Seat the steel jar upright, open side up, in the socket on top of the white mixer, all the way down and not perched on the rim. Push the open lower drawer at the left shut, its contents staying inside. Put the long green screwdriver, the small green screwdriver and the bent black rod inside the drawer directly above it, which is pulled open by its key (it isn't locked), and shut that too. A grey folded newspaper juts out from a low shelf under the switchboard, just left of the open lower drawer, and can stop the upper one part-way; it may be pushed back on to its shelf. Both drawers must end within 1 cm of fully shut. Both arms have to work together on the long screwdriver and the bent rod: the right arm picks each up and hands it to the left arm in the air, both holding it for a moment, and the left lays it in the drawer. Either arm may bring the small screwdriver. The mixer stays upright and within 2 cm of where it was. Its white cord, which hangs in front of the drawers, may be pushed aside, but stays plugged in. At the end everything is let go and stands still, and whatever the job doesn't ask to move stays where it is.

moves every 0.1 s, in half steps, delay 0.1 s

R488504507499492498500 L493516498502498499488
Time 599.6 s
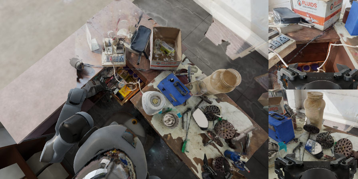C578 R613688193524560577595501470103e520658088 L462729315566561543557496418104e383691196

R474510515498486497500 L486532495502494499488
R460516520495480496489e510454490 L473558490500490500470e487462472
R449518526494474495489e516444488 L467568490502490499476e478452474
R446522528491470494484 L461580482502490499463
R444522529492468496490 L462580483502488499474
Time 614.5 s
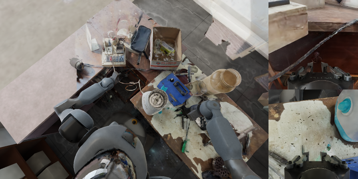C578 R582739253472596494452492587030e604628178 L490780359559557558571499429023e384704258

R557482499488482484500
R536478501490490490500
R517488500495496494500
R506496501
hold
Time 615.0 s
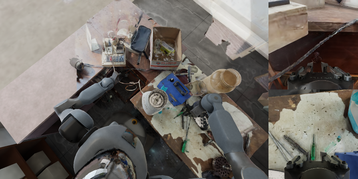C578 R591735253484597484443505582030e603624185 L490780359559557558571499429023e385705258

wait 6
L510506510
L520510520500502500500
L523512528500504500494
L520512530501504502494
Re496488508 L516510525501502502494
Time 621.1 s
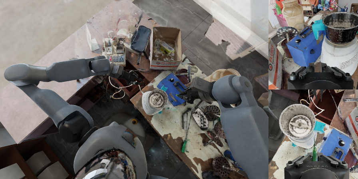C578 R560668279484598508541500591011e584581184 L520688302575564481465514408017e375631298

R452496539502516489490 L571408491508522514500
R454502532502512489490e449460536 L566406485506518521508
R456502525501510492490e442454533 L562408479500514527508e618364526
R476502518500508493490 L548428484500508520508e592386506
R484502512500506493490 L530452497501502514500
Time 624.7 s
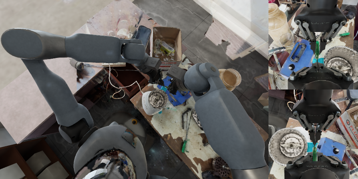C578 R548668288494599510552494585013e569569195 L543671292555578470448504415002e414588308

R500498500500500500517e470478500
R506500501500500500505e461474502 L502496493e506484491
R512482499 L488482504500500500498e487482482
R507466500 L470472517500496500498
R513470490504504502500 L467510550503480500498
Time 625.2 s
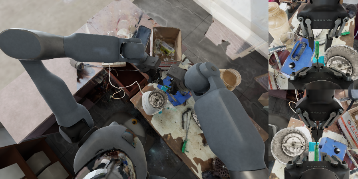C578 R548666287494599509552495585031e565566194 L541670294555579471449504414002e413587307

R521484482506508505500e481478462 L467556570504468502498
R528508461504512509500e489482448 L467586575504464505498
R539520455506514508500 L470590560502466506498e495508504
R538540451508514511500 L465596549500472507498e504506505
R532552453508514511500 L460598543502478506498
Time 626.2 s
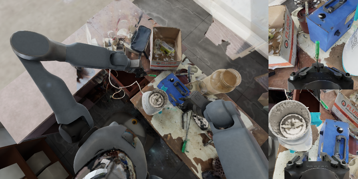C578 R565680269485596525571493571031e574570169 L522712323554584502489509401003e406600312

R528558451508520511500 L449604519499492506498
R525556451508520511500e515526444 L450606523499490506498
R525556451511522512500e512528443 L450606523500492507498
R527554450510524510500 L450608520500494507498e507556522
R526554448508524511500 L451608522502494506498e508560521
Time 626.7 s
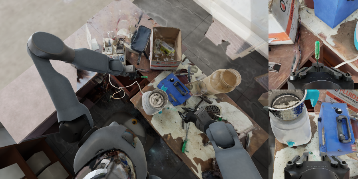C578 R574697255483592536583494555031e582581152 L508743329548587507495511401003e409612318

R525552451510526510500 L458602521501492504498
R525552451510528510500 L463598518501492504498
R524552452510526510500 L472596513502496503498
R528554454512526509500e500556430 L477598510502498503498
R529554456510528507500e497552437 L493598508e540570517
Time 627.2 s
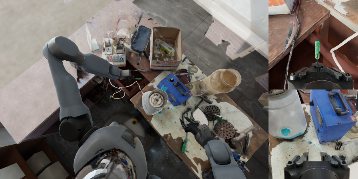C578 R582712242487588547593495535031e584593136 L499769332545589511500512401003e417627323

R527552457510528510500 L505598506501498502498e544576515
R530554457510526507500 L512592513500496503498
R537556457509526506500 L518584517
R537554459508526507500 L524574525500496503498
R540554460508526504500 L522572526499496506498
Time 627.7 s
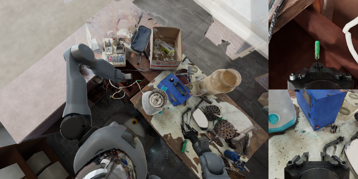C578 R588727232493583555599498515031e584603127 L502792335542590511502512401002e429643326

R536546465507524502500 L522552523
R532540466505520504500 L516538518498498501498
R526528475504516502500 L512528513
R524522479501514502500 L513522510500498500498e540510497
R516508491504510502500 L508510507e532500499
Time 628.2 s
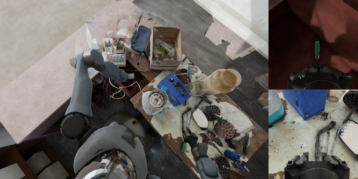C578 R593737226499582558600499503031e585608125 L505802338540591511503511401002e437651325

R514500495503508500500 L505500504
R511496494 L502496506
R508496497
R508496497
R508494497 L504498502
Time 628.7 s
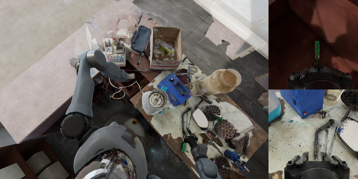C578 R594738225500581559600500501031e585608125 L506803338539591511503511401002e440652325

R508496497
R504498499
hold
hold
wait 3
R501512512500502500500 L500500500500500500514
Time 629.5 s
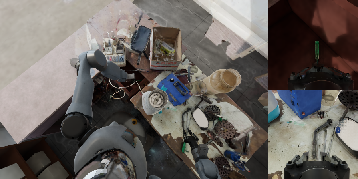C578 R595738225501581559600500499031e585609125 L506803339540591511503511401002e441651325

R501524522500504500500 L500498500500500500514
R497530530501506502500 L499498498500500500512
R501532532501508502500 Le517492500
R499526526 L491482494e510474503
R500518517 L488462491502502499500
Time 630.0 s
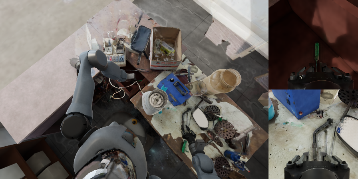C578 R595744231503581559600500495031e586622121 L506802338540591511503511401016e441649325

R502516513 L480436483502502496500
R501516512 L471420472501504494500
R500510507500502500469 L476404471501504494500
R502504503500502500469 L478396474499502496500
R501502502500500500481 L492392479498504497500
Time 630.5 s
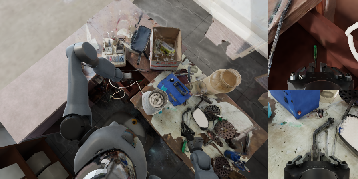C578 R595747233504581559600500494014e586631118 L500780334543589512501513401016e429632326

R498502501500500500487 L501394484496506498500e427428480
R500478503500500500487 L517392490493508498500e436434478
R500454503500500500487 L526392491492510499500
R497420522 L537392492492516499500
R492400536498496501490 L537398492492520499500
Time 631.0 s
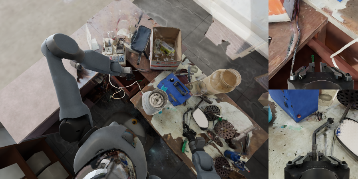C578 R595739234504581558600500492014e586623120 L504753331544590502491506401016e417614321

R492388549 L541400494491522502500
R494388552503496500490e492440513 L545402493491522502500e501458484
R486390551503492500490e491440514 L552400496493522500500e506466488
R488390547503490498490 L552402493491522502500
R477396550506484498490 L557406489492526503500
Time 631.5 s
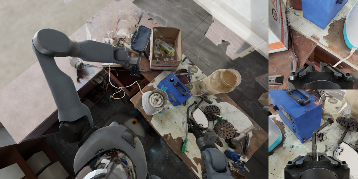C578 R594714244501581558600502496014e585609124 L514730328541590485471498404016e418603317

R468402554509478498490 L560408487494526502500
R454428572507472500490e516460551 L562414483495526504500
R447454585502466499490e531444594 L566416478496528505500
R440476590497462500490 L573424470499530506500e572478493
R441482595497462502490 L576430468501532504500e578484491
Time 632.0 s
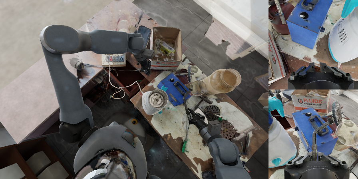C578 R582695262486579560598502521014e586598137 L530708321531590470447490416016e434594315

R442486596497462502490 L577438459502532506500
R443488598496464501490 L579442458504532505500
R447490590496466501490 L573438457506532501511
R453488583498468501490e506500608 L565436463509528498511
R473492558500480500490e506508568 L548444474508520494515
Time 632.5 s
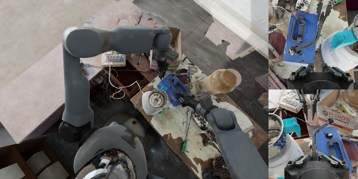C578 R566692285465581548585505553014e590588169 L548692309517592465425489435022e454589310

R488494537500490500490 L532454483507514492510e507492492
R496496515 L509478496503506498506e498500501
R499496508 L505492496
hold
hold
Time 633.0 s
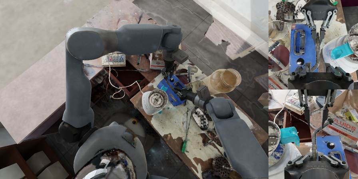C578 R563691291462581545581506559014e591588179 L554684306517593468420494441034e457587308

hold
hold
hold
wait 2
L502516493
L506532488
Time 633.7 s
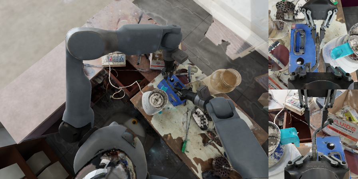C578 R563691292462581545581505559014e591588179 L554685306517593468420494441034e457587308

L505540484498502501495
L505536484500500500495
L506528488500500500494
L502524489e501520512
L502516493500500500471e497518512
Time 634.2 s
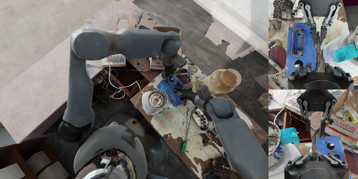C578 R563691292462581545581505559014e591588179 L556693303516593467419494441028e460590309

L503504498499500498472
L502500499500500500483
L501500502500500500488
L501500502502500499488
L503500500502500499488
hold
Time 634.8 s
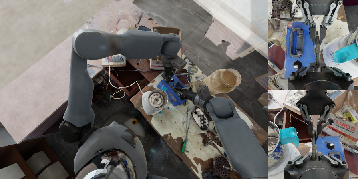C578 R563691292462581545581505559014e591588179 L556694302517593467419494441012e460592311

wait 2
R499500498500502500520
R499500498500500500520
R499500496500500500517
R506500498500500500505
R511488492 L489482508498498501490
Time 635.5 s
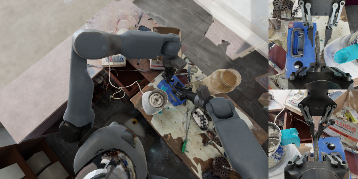C578 R562691291462581545581506559032e590588178 L556694303517593468419494441012e458592311

R518478487 L480464517497496500490
R526478475499506498500 L451488537498480497490
R529486466499510498500 L418522547496468495490
R528496451496512498500 L396550541493466498490e373528531
R531504442494514499500 L402554529493466498490e378538524
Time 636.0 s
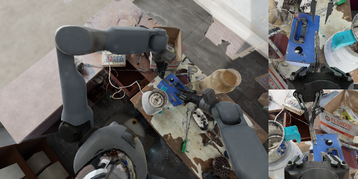C578 R568686284464581546584506554033e590588169 L542695313527592470433495426012e440593314

R530522440494518499500 L406560525493466498490
R527538440493522500500 L408564524493466498490
R520544437493522500500 L412568523494464499490
R520544440493522500500 L414572522496464498490
R517546440491520502500 L418576517497464500490
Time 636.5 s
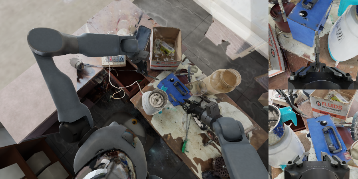C578 R576694269474584547592508537033e590590154 L519711322538590478461494408012e412604316

R518548441493520500500 L421582515496464501490e428538487
R521546442493522500500e489500466 L432588509496464501490e446536488
R519546438492522499500e485490474 L435592514497464502490
R521544439490522497500 L446594505495466504490
R517542440492522499500 L455596507494466502490
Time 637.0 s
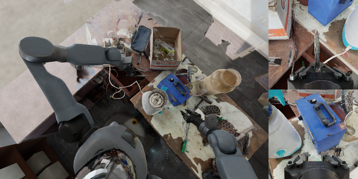C578 R581705256483587546598509519033e588592146 L503732327543590489491492401012e398614314

R519542438492520499500 L466596501492468503490
R517542437492520499500e483482488 L470598503492468506490e522532519
R520540437492522499500e480470497 L478596504494470505490
R522538433490520497500 L481596504494470505490
R521538434490520497500 L482598506492470506490
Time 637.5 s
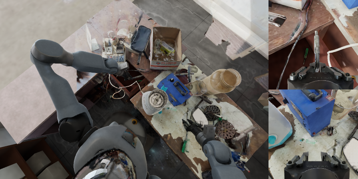C578 R587715240493591542600508499033e585591139 L495756329542591497522487403012e401624318

R519538436493520498500e487490490 L484598509492472506490
R517538437495518496500e487488492 L485594514492474506490
R519540433495518496500 L485590516495474506490
R519538436495516496500 L488586521495476506490
R519538436495516496500 L490584520494478505490
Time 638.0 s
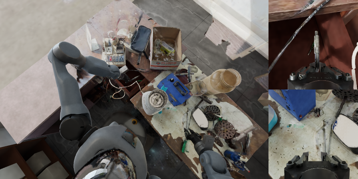C578 R593725224503593537598504482033e582590136 L492780331537593501546482413012e412636323

R517536440498516497496 L492576526495478504490
R514536439498514497500 L491572524495480506490
R511532449498512497500 L496556521496486505490
R510528457499512498500 L498540517497490502490
R506520468500508500500 L497530512498492501490
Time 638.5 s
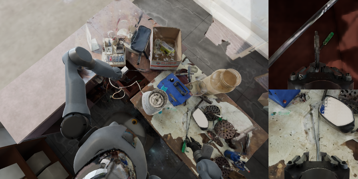C578 R597733210511593535595500469030e581590134 L490798335533594502561480423012e422647325

R506516475499506498500 L498524511498494501490e536506505
R506508485 L502512506e531498504
R502504493 L499502508
L498500504
hold
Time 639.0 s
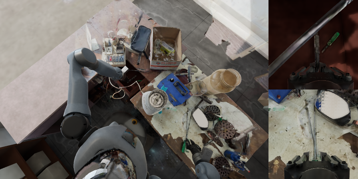C578 R598736206513593534594500466030e581591133 L490801337532595502564480426012e427649325

hold
R504514505 L498500501500500500514
R506530511 L498498501500500500513
R506538515 L498498501500500500511
R508540514 Le520490503
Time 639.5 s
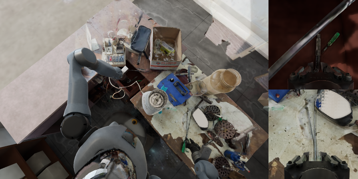C578 R599739208513593534594500466030e583595132 L490801337533595502564480426023e427648325

R508532511 L500478490502506499500e514470505
R506524508 L505452484506514498500
R505518506 L506418475508522494500
R504518505 L506398465507528492500
R501512502500500500471 L513386468507530492500
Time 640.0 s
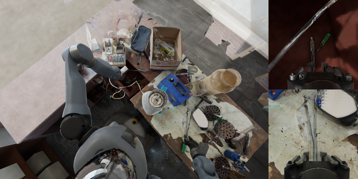C578 R600747211513593534594500466030e587606130 L491786334536593502551482416024e422636325

R502504499500500500471 L514386469507532492500
R502502499500500500482 L516386475507534492500e436430475
L514386479508534494500e433438471
R500478503 L518382484507534492500
R498454504 L518382481506534491500
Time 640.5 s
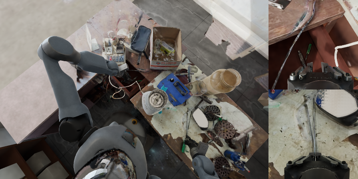C578 R600746211512593534594500466003e587606129 L494760329541591498523487404024e408621319

R479426528515492504498 L510386477504526485500
R455412547529486506497 L502388466499522478500
R449412551532486506498 L491400452491512472500e365534424
R444416555532486509497 L488406444488502467500e343586401
R446416558527488512498 L488432441486496468500
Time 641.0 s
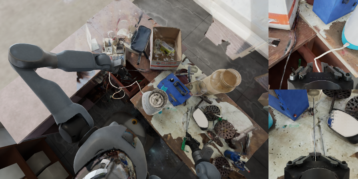C578 R592727221504585553596510475003e579591130 L494732322556582489501485401024e385615306

R470450533513494508498 L501452459489496476500
R469446536514494509498 L490454460488494474500
R454426552516494518498 L477452450486492471500
R450412563517494520498 L467460442481488472500
R450410563516492521498 L469458443478486471500
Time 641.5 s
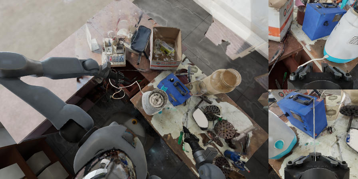C578 R580707235488573567595529485003e573586127 L491717308578560484501472404024e375608294

R449410561514494522497 L469458443478488471500
R453408563512494523497 L472452443478488471500
R449410561511494524498 L471446444476488471500
R454410562512496523497 L489430446470494477500
R451410562512496526497 L508418451466500485500
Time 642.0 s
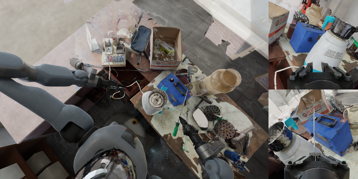C578 R566684250470561573586551493003e572587125 L486703293592534480500451413024e376601290

R451410565512496526497 L539412458466504485506
R451414565514496525498 L559416463466506485506
R448418564514496525498 L572414463467508482510
R447420565512498523497 L576414465467508482507
R442426569517500522498 L579416465467506482509
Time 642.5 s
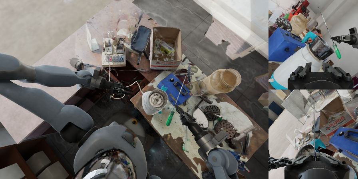C578 R555664265456544578573569502003e577592127 L499683284594515468488429431032e374603290

R436432571518502521498 L579416465467506482506
R427454570523506518498 L572422469468506484508
R423472571527510512498e551520571 L565430473471506484506
R433494548518508511498e544522565 L544454482482504489505
R450500527510504507497 L523472490490500493500
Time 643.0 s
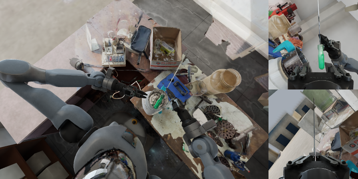C578 R540650284458520588563577513003e587596139 L517665275592493461474415454044e370625294

R474502512 L509488498493500498500
R487502502 L502496499
L499500506
L499500506
L499500506
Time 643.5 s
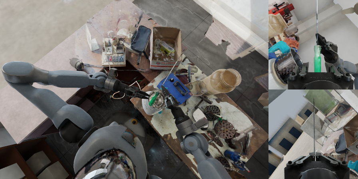C578 R535650287458516590561578514003e590596145 L519662274591490461472414457045e369632294

L501500504
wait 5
L515498494
L530496487
L534490482502500499494
L532490483502500499494
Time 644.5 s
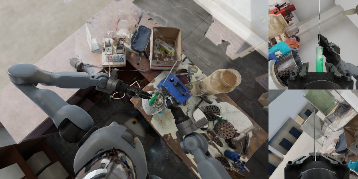C578 R535650287458516589561578514003e590596145 L524663274592490462473414457044e369639295

L526490485502502499494
L520492487
L512494493502500499460
L504496495502500499461
L502500499500500500473
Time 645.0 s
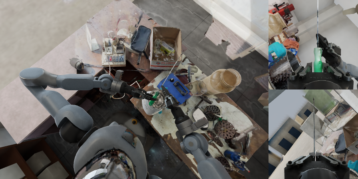C578 R536651287459516590561578514004e590596145 L529661271592490462472414457025e371651295

L502502499500500500477
L500502500500500500477
L500502500501500502477
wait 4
R499500498500500500520
R500500497502500499520
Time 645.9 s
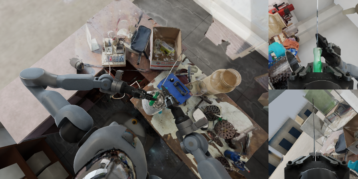C578 R535650287458516590561578514005e590596145 L529661271592490462472414457023e371651295

R502500499500500500516
R507504500498502501505e507522490
R509504496e507530480 L478502507
R510502493 L455508514498502501490
R506500491 L435542517495502516490
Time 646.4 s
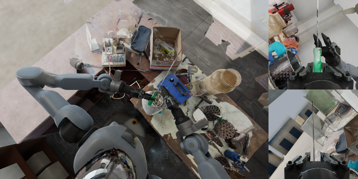C578 R536650286458515589561578515023e591599142 L524662272592490461473414457023e371640294

R506500488 L419566516493504528490
R506500488 L414580512492506533490
R507502490 L414580512491504534490
R507502490e502532473 L413580511489504536490
R507502490e501536472 L413580511489506536490
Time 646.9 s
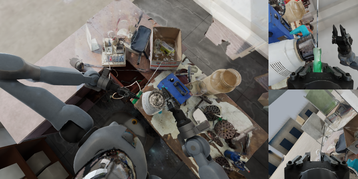C578 R537650283458516589561578515023e590603137 L502681275589513457497406465023e375606293

R510500487 L416582511491506534490
R514500482 L414582512491506534490
R518502481498500497500 L415582514491506537490
R517502482 L416584515491506537490
R521500484 L420586520493506538490
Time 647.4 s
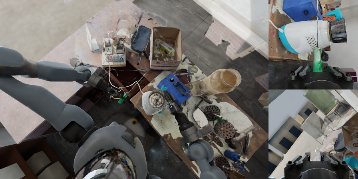C578 R539650279458517589561578515023e589611129 L482700277579534449523407473023e382596293

R521502484 L425588527495506539490
R525502486498500497500 L438590537496506538490e539510541
R525504486 L445594544498506537490e546520551
R530504493498502497500 L462596556499506536490
R528506494496500495500 L480592570502506533490
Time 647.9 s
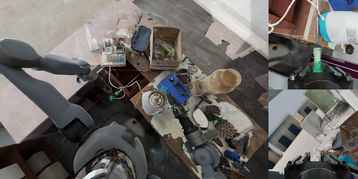C578 R543650275457519588562577514023e587621121 L465723285559557443553419475023e391598302

R531508494495500494500 L511580582509504526490e556540558
R534508495e498542487 L533572590513504520490e591524564
R532508493496500495500e496544488 L546564588513506518490
R531508494496500495500 L557558592515504514490
R532506496496500495500 L558556587516504511490e617518545
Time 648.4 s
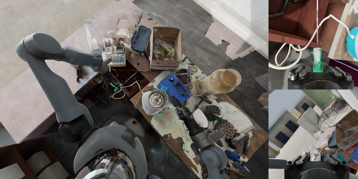C578 R550652273456524587565575512023e586629118 L472744308542574448569436465023e409608316

R529508496 L559558585516504511490e626518538
R529508496496500495500 L550564580518504511490
R528508497496500495500 L544568575522502509490
R528508497496500495500 L524580552525498504490
R528508497496500495500 L512590533527496500490e537540512
